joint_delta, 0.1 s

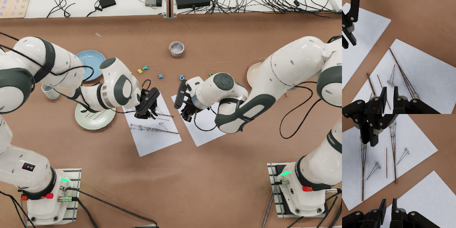R joints 35 16 18 -143 -21 180 -2, 290 -44 93, 15 36 -92, 96 -27 5, 14. L joints -16 15 -35 -141 -48 159 123, 284 91 86, -20 -42 -88, -79 61 -11, 16. Camera -238 22 1154, 44 -1 -90, -3 -100 -1

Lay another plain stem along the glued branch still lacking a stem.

R447436460418497562493501 L461414551416600527282499
